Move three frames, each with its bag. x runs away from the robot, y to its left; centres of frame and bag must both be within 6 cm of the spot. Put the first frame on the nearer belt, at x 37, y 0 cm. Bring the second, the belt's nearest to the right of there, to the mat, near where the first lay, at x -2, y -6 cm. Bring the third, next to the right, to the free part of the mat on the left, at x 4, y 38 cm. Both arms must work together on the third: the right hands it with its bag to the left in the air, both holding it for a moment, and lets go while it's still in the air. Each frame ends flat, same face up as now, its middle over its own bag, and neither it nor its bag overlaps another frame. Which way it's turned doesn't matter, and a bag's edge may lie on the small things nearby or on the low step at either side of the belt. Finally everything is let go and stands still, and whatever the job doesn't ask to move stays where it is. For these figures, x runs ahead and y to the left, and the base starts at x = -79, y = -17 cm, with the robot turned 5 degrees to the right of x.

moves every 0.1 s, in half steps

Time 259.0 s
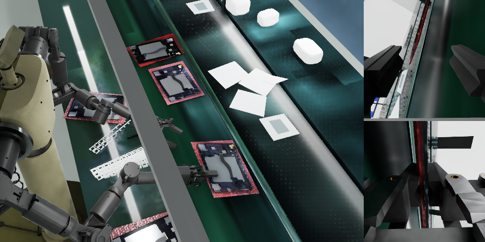C546 R528852516594524523523403506007e419826431 L494850560588520458465588468055e366853640 E500547

R410498559502504494494 L450496505533504479494
R412498559502504496494 L450498505533504479500
R431498548 L460498505529502481495
R447498536500502496494 L466498505522502485500
R473498517e477518521 L480498503512500490500
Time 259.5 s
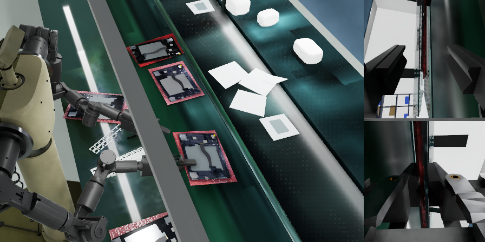C546 R509852529596520521519402506007e411833442 L484849561591515460480598493048e356854642 E500547

R494500506e488510508 L494502502
Le506500510
Le510500512
hold
hold
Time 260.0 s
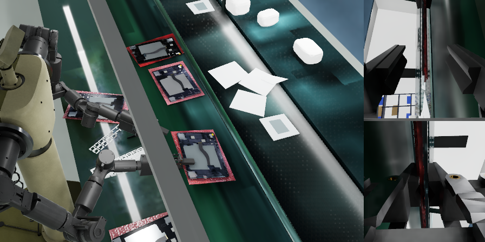C546 R509852530596520521519402506007e409834443 L483849561591515461481598494048e355854643 E500547

hold
L508502494502500500500
L516504490
L532506485
L545508479
L549506477
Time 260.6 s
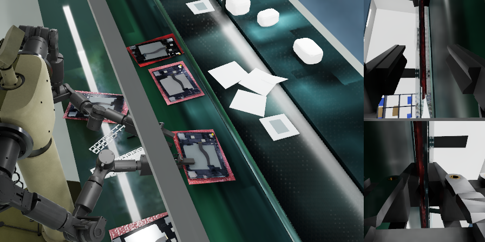C546 R509852530596520521519402506007e409834443 L490851558591516461481598496048e362854639 E500547

L549508479
L545506483502500498494
L538504485502500498494
L522502491500500500476
L508500496500500500480
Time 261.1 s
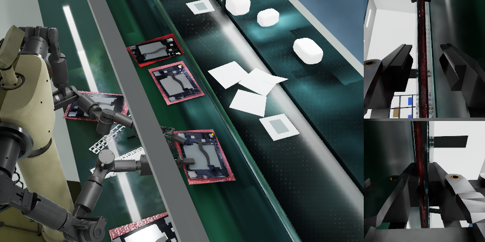C546 R509852530596520521519402506007e409834443 L499853554591515461482598496033e369853634 E500547

L500502500500500500473
L496502502500500500488
L496502502500500500488
L498502500500500500494
L500502500500500500494
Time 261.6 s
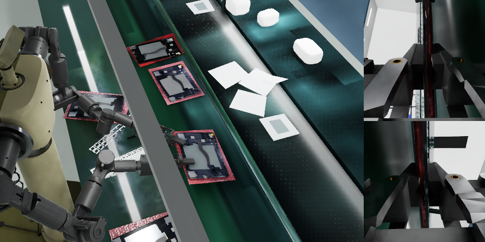C546 R509852530596520521519402506007e409834443 L499852554591515461482598494006e369853634 E500547

L500500500502500500494
hold
hold
hold
hold
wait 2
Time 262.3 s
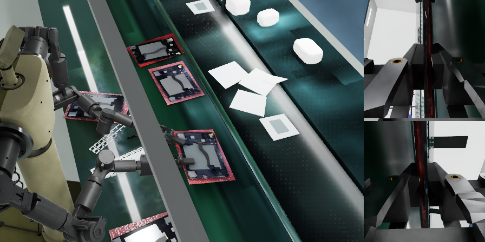C546 R509852530596520521519402506006e409834443 L500852554591515461481598495006e370853634 E504547

E717507
E717507
E670503
E600501
E528500
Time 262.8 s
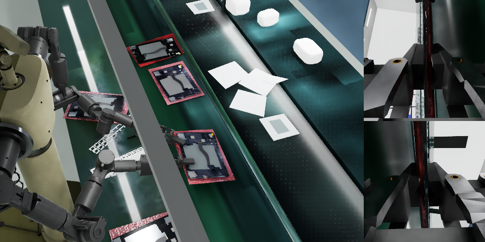C546 R509852530596520521519402506006e409834443 L500852554591515461481598495006e370853634 E543548

hold
hold
R499502501501500501539
R499502501501500501539
R500500500500500500532
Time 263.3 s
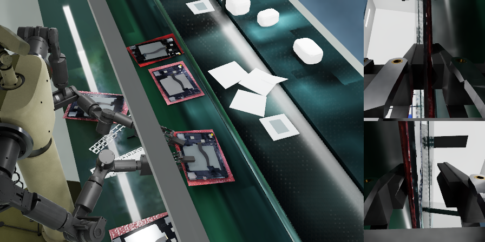C546 R509852530596520521519402505038e409834443 L499853554591516462481598497006e369853635 E543548

R500502500500500500512
R490500499
R480498497
R459494490
R438490486
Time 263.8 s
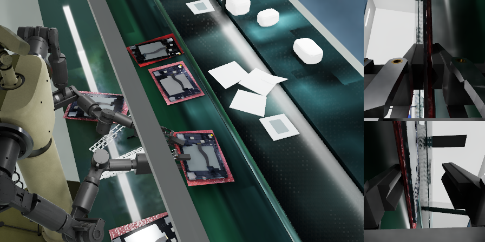C546 R503848528596519521519402504044e407836441 L499853554591516461481598496006e369853636 E543548

R435492486 L507502521
R439492487 L514500542500496500494
R460494491 L530498581499492501494
R480500494 L541498612499492501494
R492500497 L545498627500490500494
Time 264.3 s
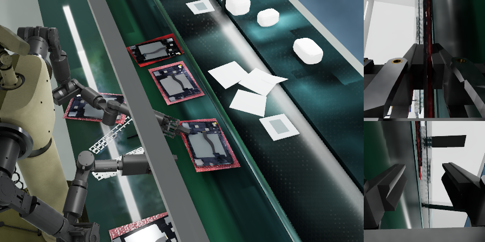C546 R492847526596519521519402504044e403839438 L505853570592517465480598495006e371852644 E543548

L545496627500490500494
L541496629499490501494
L539496630499490501494
L521496632500490500494
L504496634500488500494
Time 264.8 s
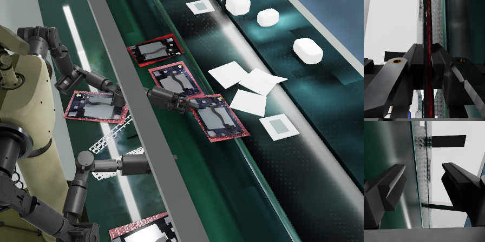C546 R492846526596519521519402504044e403839438 L515851610596516476481598492006e370845664 E543548

L494498636499488501494
L489500636499490501494
L486500636500490500494
L484498634500490500494
L473500631499490501494
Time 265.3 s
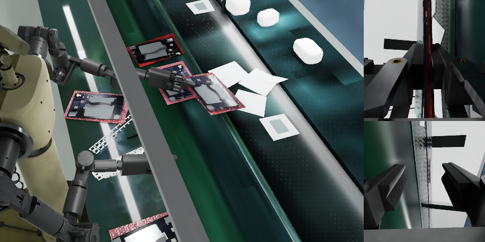C546 R492846526596519521519402504044e403839438 L512850647598517486482598489006e358838677 E543548

L462500629499490501494
L446500624499490501494
L435500619499490501494
L431502617499488501494
L429502619499488501494
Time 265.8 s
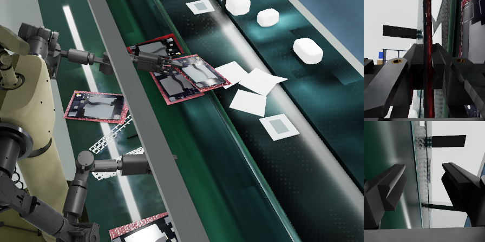C546 R492846526596519521519402504044e403839438 L496850681598518496482597486006e339833681 E543548

L425500614499490501494
L419500609499490501494
L407500596499488501494
L397500586499488501494
L390502582499490501494
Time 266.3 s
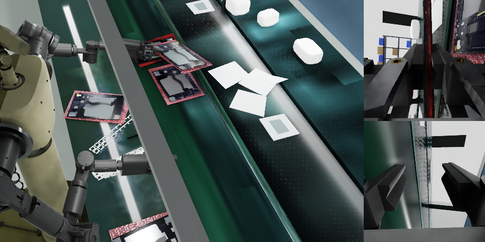C546 R492846526596519521519402504044e403839438 L471848708598518506483597484006e320827678 E543548

L388502583499490501494
Re510494499 L387500576499488501494
Re510494499 L385500572499488501494
L380500558499488501494
L374498544499488501494
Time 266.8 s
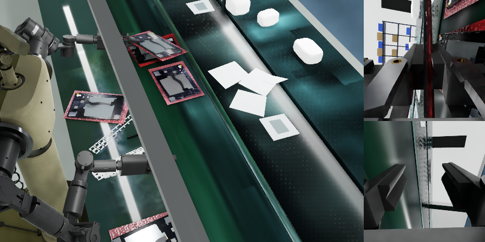C546 R491847526596519521519402504044e404838438 L439847727597519516484597481006e303821667 E543548

L368500535499490501494
L366500532499490501494
L368500530499488501494
L368500527499488501494
L371502515497490500494
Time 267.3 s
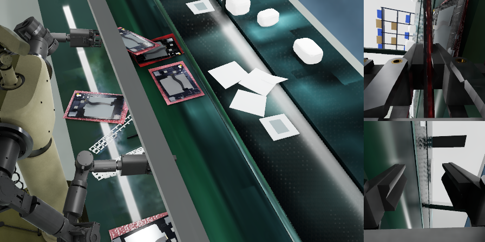C546 R491847526596519521519402504044e404838438 L404847735595521525485596479006e289815652 E543548

L376504506497490500494
L380506496499490501494
L381506491500490500494
L383506490499490499494
L381506489497490500494
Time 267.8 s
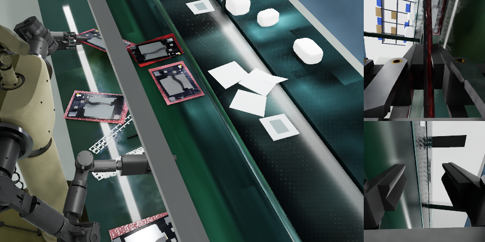C546 R491847526596519521519402504044e404838438 L371849733592521534487596476006e282809638 E543548

L384506489499492501494
L388506490499492501494
L419504493500494500494
L451502496
Re508494500 L477500500
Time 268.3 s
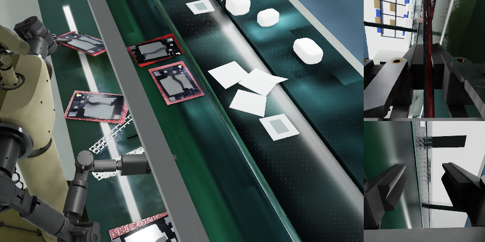C546 R491847526596519521519402504044e404838438 L348850731590522538487596476006e280805633 E543548

Re508494500 L494500500
hold
hold
hold
L501504501497498500494
L501510501
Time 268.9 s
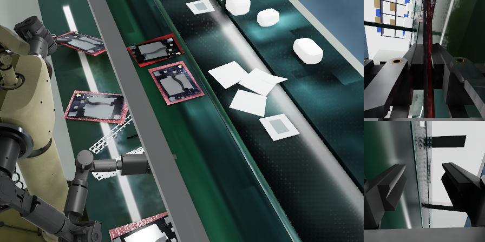C546 R491846526596519521519402504044e405838438 L348851731590522539487596475006e280805633 E543548

L501522501494498503494
L500530503493498504494
L500526503494500503494
L501520501494500503494
L501512501
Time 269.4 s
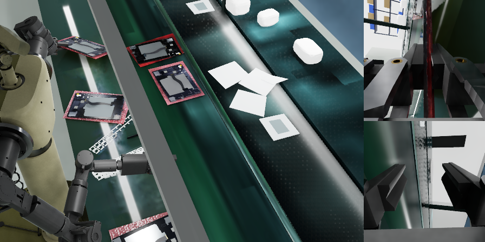C546 R491847526596519521519402504044e405838438 L348857732588527538485594470006e280805634 E543548

L501508501
L501500504497500500514
L501494504497500500507
L501494501500500503517
L499496501501500507511
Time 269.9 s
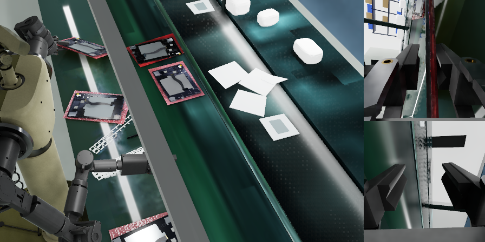C546 R491847526596519521519402504044e405838438 L349856733588528538483594469020e279803635 E543548

L493502499499500516514
L489508497499500521508
L486510494499500524510
L484512493499500524507
L480518491504502521507
